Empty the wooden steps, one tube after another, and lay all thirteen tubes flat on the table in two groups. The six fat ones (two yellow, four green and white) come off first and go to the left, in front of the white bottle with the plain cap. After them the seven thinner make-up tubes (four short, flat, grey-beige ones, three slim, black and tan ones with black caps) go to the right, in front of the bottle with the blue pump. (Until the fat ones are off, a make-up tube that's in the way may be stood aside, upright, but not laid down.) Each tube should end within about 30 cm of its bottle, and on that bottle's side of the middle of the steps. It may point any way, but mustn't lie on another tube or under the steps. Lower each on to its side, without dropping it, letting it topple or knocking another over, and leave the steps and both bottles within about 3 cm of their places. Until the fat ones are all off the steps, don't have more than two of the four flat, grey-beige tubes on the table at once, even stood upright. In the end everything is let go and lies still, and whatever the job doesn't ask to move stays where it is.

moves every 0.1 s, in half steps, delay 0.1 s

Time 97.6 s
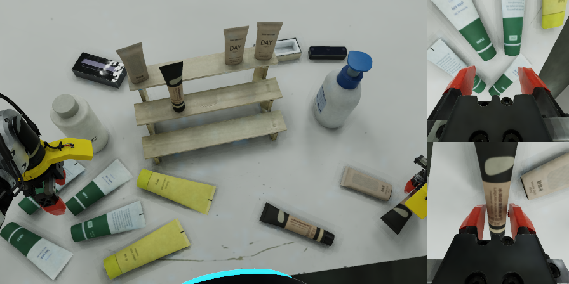C565 R594655290506599491437511577028e582602257 L433638287506597476531475408055e436583254

R516518490497508495490
R516512490499508496490
R514508490497508495515
R516504490497508495515
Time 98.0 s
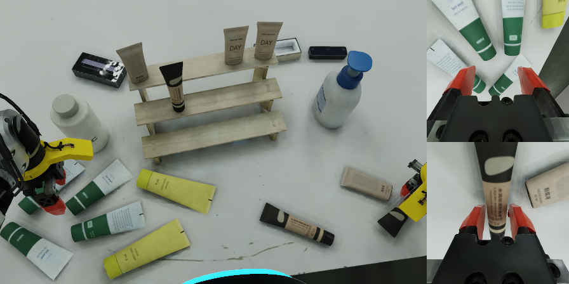C565 R595657290507599491437512577031e581603257 L433638287506597476531475408055e436583254

R514502490496508497511
R514502490498508498500
R514502488498506498500
R511500492498506498500
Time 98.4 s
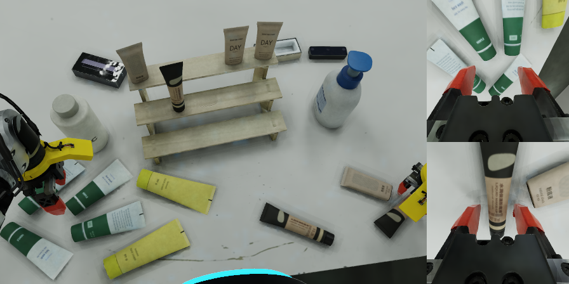C565 R596658289507599489439513578042e581603257 L433638287506597476531475408055e436583254

R508498499
R506498499
hold
hold
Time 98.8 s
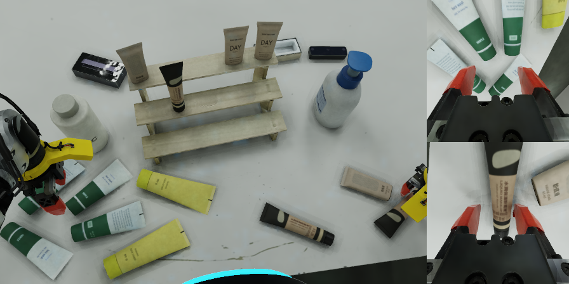C565 R596657289507599490440512579042e582603257 L433638287506597476531475408055e436583254

hold
R500482498
R500460498
R483444507502506510500
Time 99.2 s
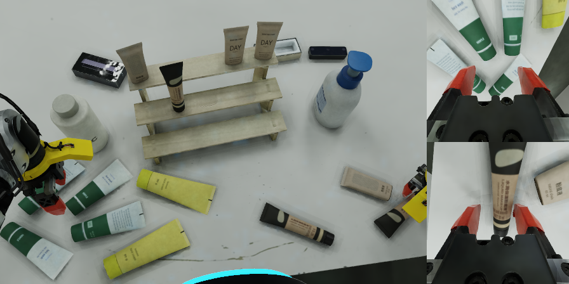C565 R597655288509599489440514579042e582602257 L433638287506597476531475408055e436583254

R465442515507510523500
R440456525510522542500
R422468535514530555500
R407480542515538563500e500494502
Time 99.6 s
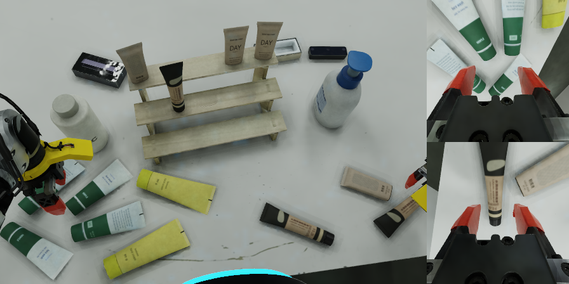C565 R590647291489599493448500585042e582599256 L433638287506597476531475408055e436583254

R400484544514538567500e503496496
R397488541512538567500
R394486543514540567500
R392482544514540565500
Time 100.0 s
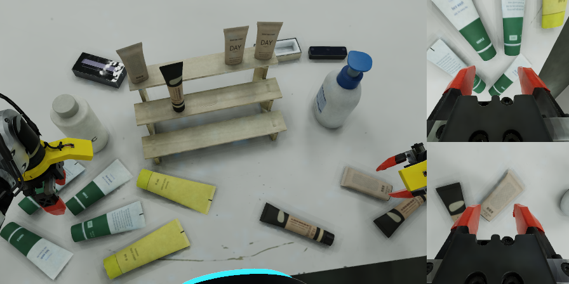C565 R573646297454588506473480594042e583599254 L433638287506597476531475408055e436583254

R387476550516540565500
R383472551516542565500
R381470549516542565500
R376466546515542563500
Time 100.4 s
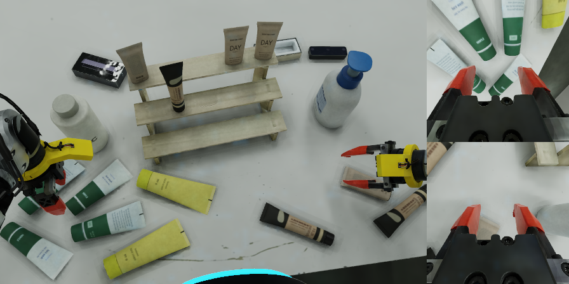C565 R554644304429565527507469595042e584601251 L433638287506597476531475408055e436583254

R371462547515542561500
R368462541512542556500
R371462535510542552500
R372462527508540544500
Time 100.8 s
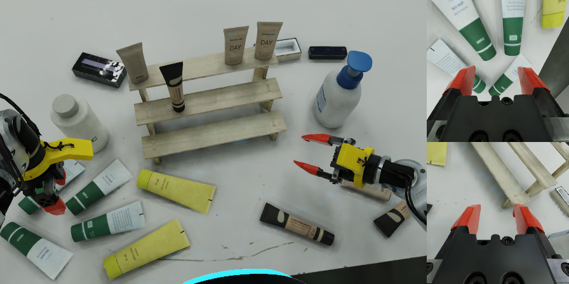C565 R533639312423537551542469585042e583607251 L433638287506597476531475408055e436583254

R375460525506538539500
R375460522505538535500
R378462518503538533500
R382464515502538529500
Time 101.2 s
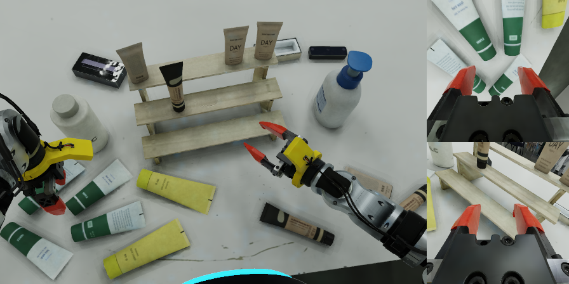C565 R511633317431518570567480571042e575618257 L433638287506597476531475408055e436583254

R387466513500538526500
R401470513500538524500
R411472515502538525500
R433484528502538525500e385542511
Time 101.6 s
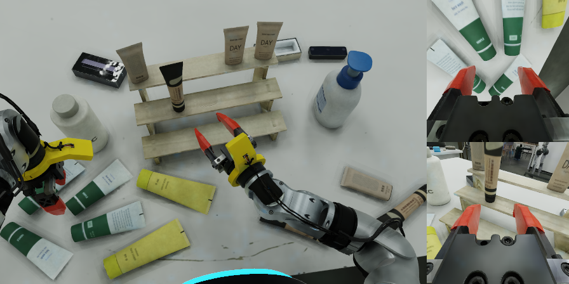C565 R492628320447509584584493553042e558629264 L433638287506597476531475408055e436583254

R448488537505536523500e392530502
R475490529506524515500
R490482515507512507500
R496482501505502505500
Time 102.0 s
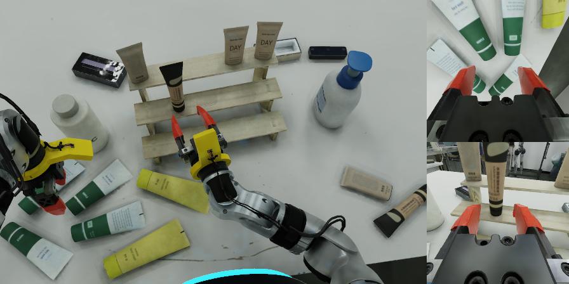C565 R486629325462505592592500538042e545633265 L433638287506597476531475408055e436583254

R490480497505498505500
R489480494505498505500
R487480494505498505500
R489484494503498505500
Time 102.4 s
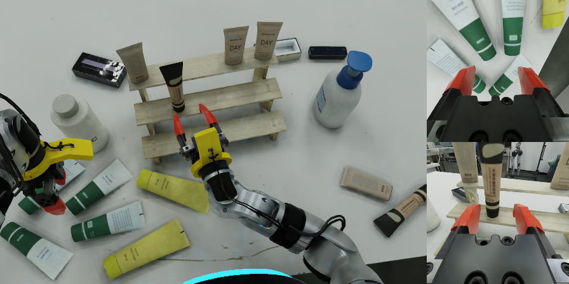C565 R486628325462504593593500538042e544633265 L433638287506597476531475408055e436583254

R493488495
R496494497
R498496498
hold
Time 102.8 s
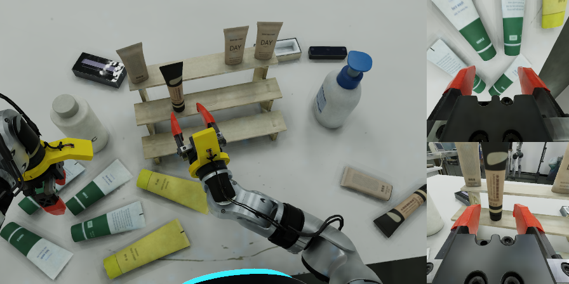C565 R485627325461503592592501539042e543633266 L433638287506597476531475408055e436583254

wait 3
R489500517
R480500535
R479504547
R484508550
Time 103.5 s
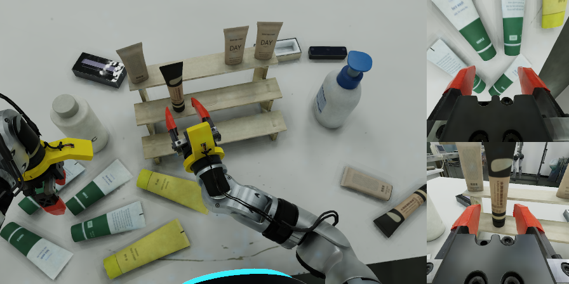C565 R482625329461502592592501539042e541631267 L433638287506597476531475408055e436583254

R489508543
R493506535
R499506520500500500475
R502504510500500500475
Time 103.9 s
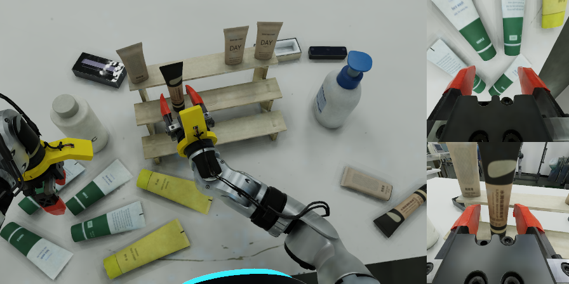C565 R480626335462502592592501538032e537629270 L433638287506597476531475408055e436583254

R501502504500500500486
R502502502500500500490
R502502502500500498490
R502502502500500498490
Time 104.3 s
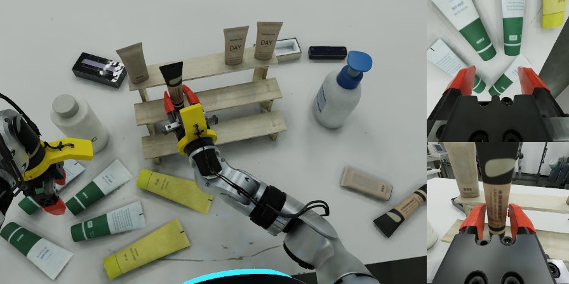C565 R480626335461502592592501539028e537629270 L433638287506597476531475408055e436583254

R502494502
R500486500
R500476498
R503468494
R505476497
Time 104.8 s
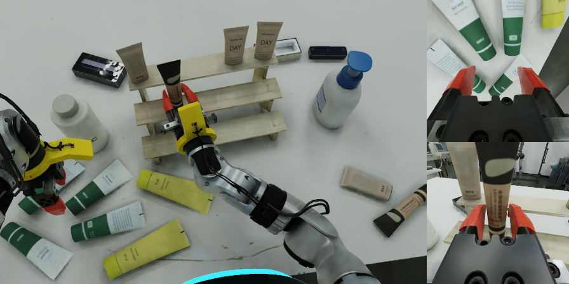C565 R480624335461502592592500539028e537628270 L433638287506597476531475408055e436583254

R502488498
R502494500
R502496500
R502496500
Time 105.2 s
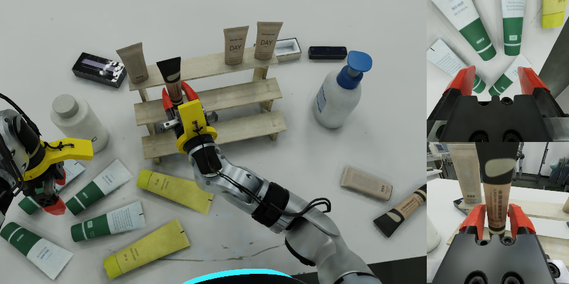C565 R480622334461503592592500539028e537628271 L433638287506597476531475408055e436583254

R502496500
R500496500
hold
hold
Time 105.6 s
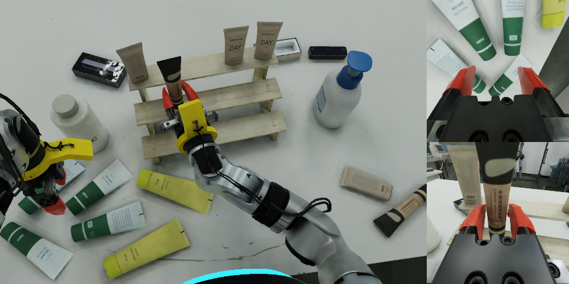C565 R480622334461502592592501539028e538628271 L433638287506597476531475408055e436583254

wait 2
R515502482495494495490
R528504462489486490490
R554514452478472483490
R573528457469462475490
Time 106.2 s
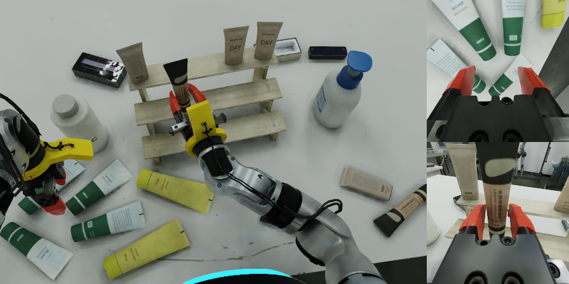C565 R486623330456509589589497545028e547627270 L433638287506597476531475408055e436583254

R596536466466458473490
R600542467463456474490
R611542472463460474490
R615540477463464474490
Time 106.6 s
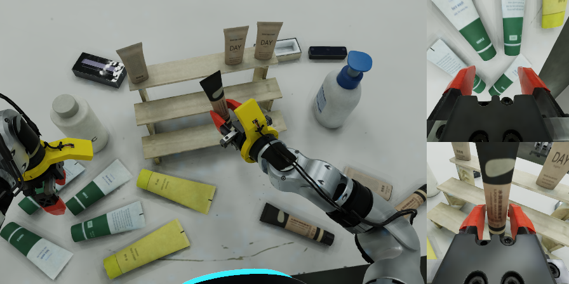C565 R505630325440536572575492566028e566619267 L433638287506597476531475408055e436583254

R618538480466470473490
R620540480464474472490
R630536483466480469490
R636536486467482463490
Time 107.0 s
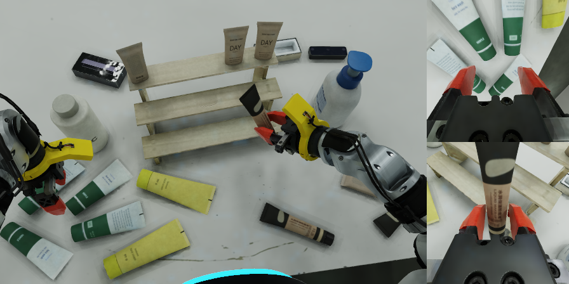C565 R526636321437560550559496580028e577607262 L433638287506597476531475408055e436583254

R640534485468486459490
R642532483468488455490
R647532480467490450490
R649530478467492449490
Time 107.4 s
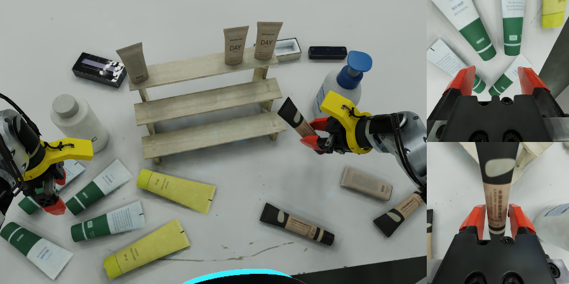C565 R546640317450581530548497588028e580599261 L433638287506597476531475408055e436583254

R653532477468494445490
R654532475468496443490
R643532475470498445490
R630534473469498449490
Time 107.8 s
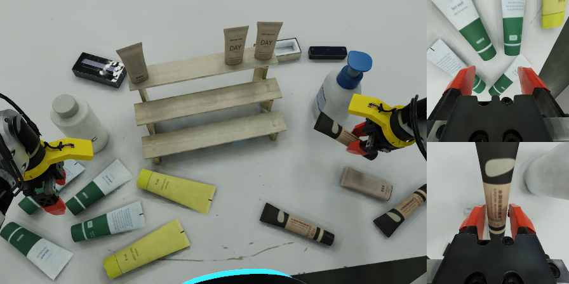C565 R569644314476596512540498591028e578596264 L433638287506597476531475408055e436583254

R607542476474500456490
R588548479479500462490
R559550483487502476490
R538546488492504487490
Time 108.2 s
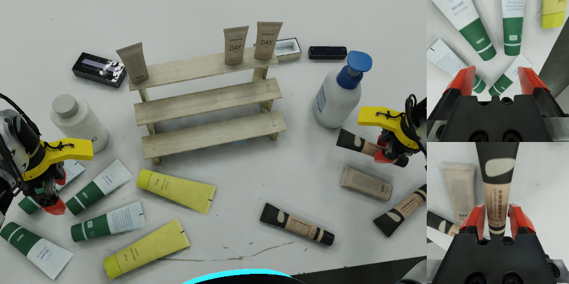C565 R581652312496600500536502593028e575599267 L433638287506597476531475408055e436583254

R526536492497506493490
R521528493497506495490
R521518493499506496490
R520514491499506496490
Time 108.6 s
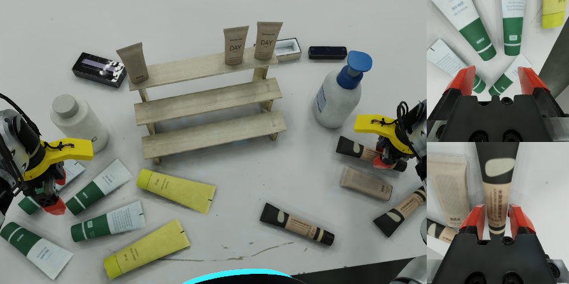C565 R582657312498600499536502593028e574601269 L433638287506597476531475408055e436583254

R520508491499506496517
R517504493499506496517
R517502493499506496512
R517502493499506496500
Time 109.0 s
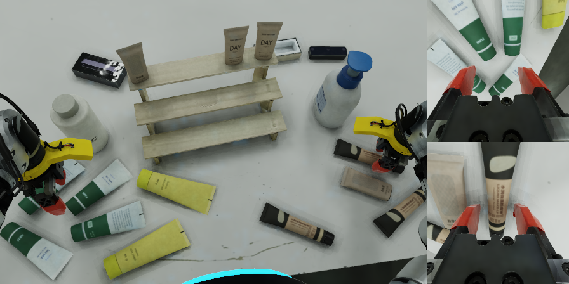C565 R582657312498600499536501593043e574602269 L433638287506597476531475408055e436583254

R517502493496506497500
R517502493498506498500
R511502494
hold
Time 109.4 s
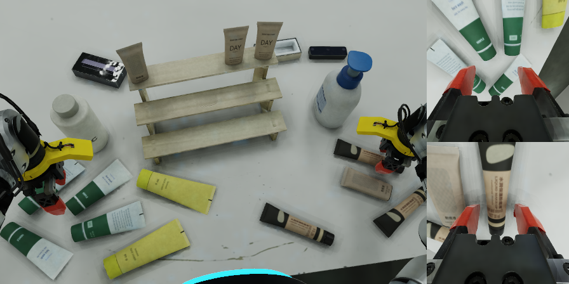C565 R584658311500600498538502592043e574602269 L433638287506597476531475408055e436583254

hold
hold
hold
R500480500
R502460500
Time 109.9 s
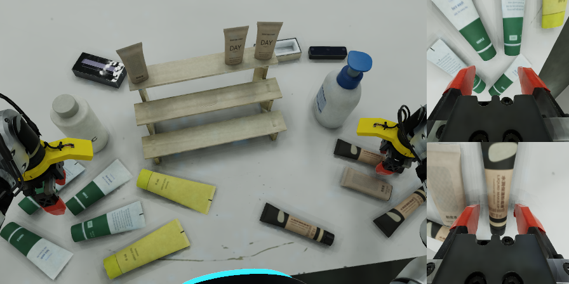C565 R585657311500600499539501592043e575601268 L433638287506597476531475408055e436583254

R483444507507502507500
R462442512514504514500
R424458521528510531500
R400472531540514542500
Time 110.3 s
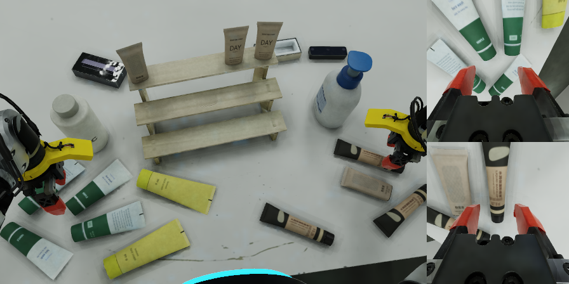C565 R581648312494600506542496591043e577597265 L433638287506597476531475408055e436583254

R381486537547516552500
R376484542550516554500
R376478544553518553500
R378470544555520553500
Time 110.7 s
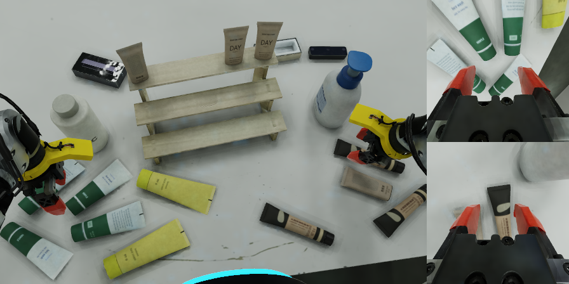C565 R563649317470589534555487583043e581599259 L433638287506597476531475408055e436583254

R378464546555522551500
R373460548555522551500
R373452550555526549505
R380448546554530547505
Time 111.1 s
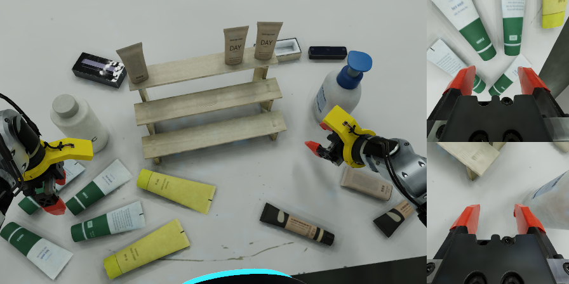C565 R543646324456564563571481568045e580607257 L433638287506597476531475408055e436583254

R390440546549536540500
R396436543545538535500
R405428542540544530500
R409428541538546528500
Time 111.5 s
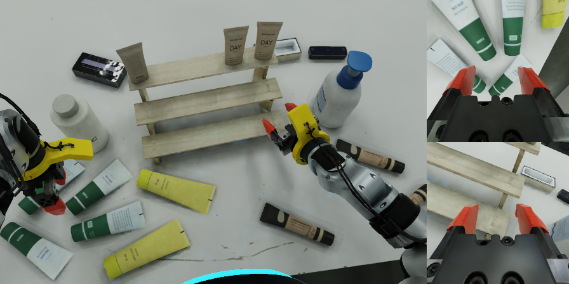C565 R524637332463534586588485544048e571620262 L433638287506597476531475408055e436583254

R421428539533550521500
R432432536530554519500
R444436534526558516500
R453444531526560518500
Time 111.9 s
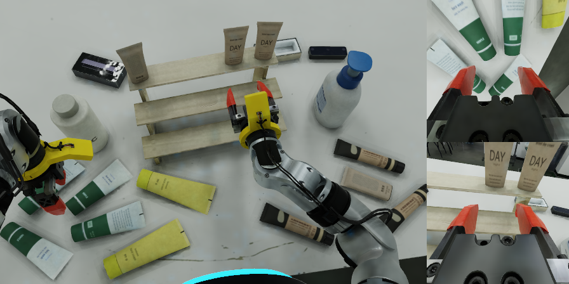C565 R509626339490515598599492512048e552626269 L433638287506597476531475408055e436583254

R471460530524556516500
R483474530522552513500
R495484517515532508500
R497488508510514503500
